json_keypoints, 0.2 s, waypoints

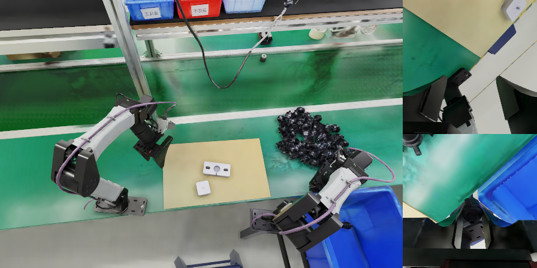R 127 -443 81, 23 -14 -96, -57 -82 -1, 31. L 154 184 135, -23 -42 -88, -44 -76 48, 86. Camera -149 -7 947, 47 3 -88, 10 -100 2
{"right": {"points": [99.9, -425.6, 197.0, 141.9, -421.6, 81.8, 112.6, -463.8, 81.1]}, "left": {"points": [182.1, 234.6, 239.7, 130.6, 143.6, 160.4, 177.7, 223.9, 108.9]}}

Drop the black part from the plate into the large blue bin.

{"right": {"points": [64.9, -475.2, 191.1, 93.4, -488.7, 74.9, 78.6, -502.3, 74.5]}, "left": {"points": [183.1, 235.8, 239.0, 131.2, 143.7, 161.1, 177.7, 224.2, 108.3]}}
